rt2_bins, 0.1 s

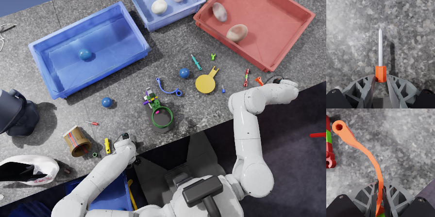R 300 -633 53, 23 -17 -96, -72 -69 -5, 8. L 340 199 54, 17 -4 -98, -11 -99 2, 15. Camera 191 77 1257, 22 -10 -97, -41 -91 0

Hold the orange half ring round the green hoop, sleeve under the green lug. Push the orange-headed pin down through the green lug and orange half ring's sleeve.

0 129 131 129 130 127 119 255 130 125 131 122 128 135 255
